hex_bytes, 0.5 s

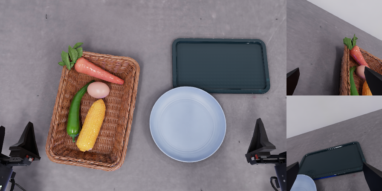R 291 615 105, -9 16 98, 94 33 3, 88. L -284 632 97, 14 28 95, 88 -48 1, 88. Camera 754, 0 96 27, 100 0 0

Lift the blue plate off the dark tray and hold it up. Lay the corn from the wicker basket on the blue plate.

68F72A78D6F354BA151F872E9A08D18874C899901E
